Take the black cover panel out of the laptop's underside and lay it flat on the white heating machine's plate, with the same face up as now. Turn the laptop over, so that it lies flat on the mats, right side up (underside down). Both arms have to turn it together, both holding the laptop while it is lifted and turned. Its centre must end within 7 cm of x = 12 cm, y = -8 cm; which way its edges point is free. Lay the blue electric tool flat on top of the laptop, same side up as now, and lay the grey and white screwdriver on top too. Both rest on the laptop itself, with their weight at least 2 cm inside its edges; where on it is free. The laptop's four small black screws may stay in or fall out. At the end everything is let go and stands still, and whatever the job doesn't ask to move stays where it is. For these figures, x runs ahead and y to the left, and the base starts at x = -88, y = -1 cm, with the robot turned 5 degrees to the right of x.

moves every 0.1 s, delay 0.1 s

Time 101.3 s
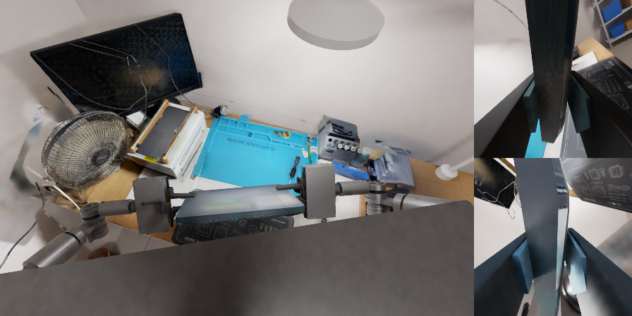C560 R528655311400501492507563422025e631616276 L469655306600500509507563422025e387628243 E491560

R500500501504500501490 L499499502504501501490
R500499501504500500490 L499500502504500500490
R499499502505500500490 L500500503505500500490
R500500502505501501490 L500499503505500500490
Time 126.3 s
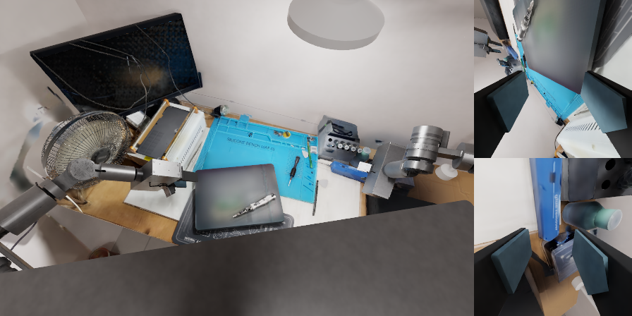C560 R611673337518590540536456582043e652588288 L462665326573566520433574503058e373615261 E491560

hold
hold
hold
R501506502500500500511
R503511504500499500511
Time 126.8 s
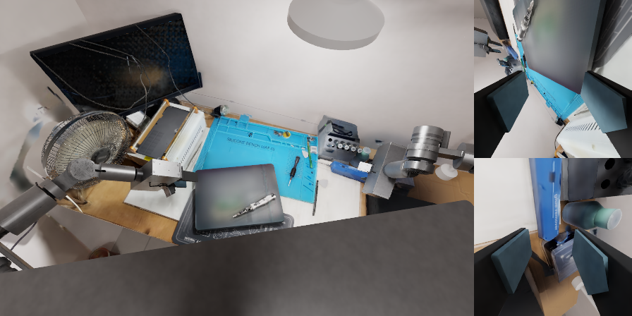C560 R611674338518590540536456582050e652588288 L462665326573566520433574503058e373615261 E491560

R504513505500499500505
R504513505
R503513505
R502508503
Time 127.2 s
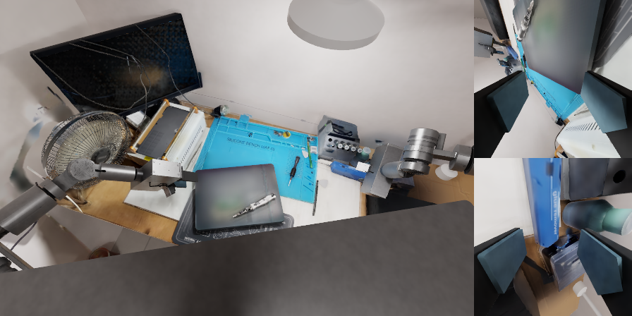C560 R612679340518590540536456582055e652590288 L462665326573566520433574503058e373615261 E491560

R502509503
R502512505
R502513505e497499506
R502513505e497499506
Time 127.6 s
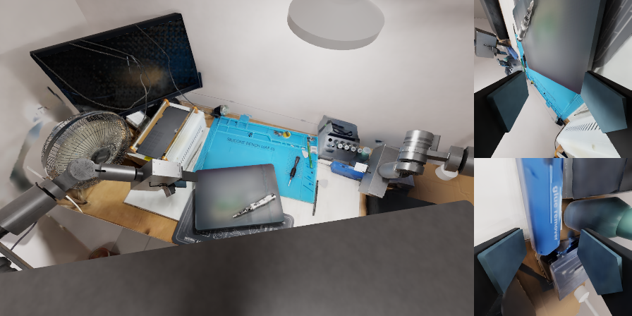C560 R613684341518590540535456583055e650591289 L462665326573566520433574503058e373615261 E491560

R503512506
R502508503
R501503501
hold
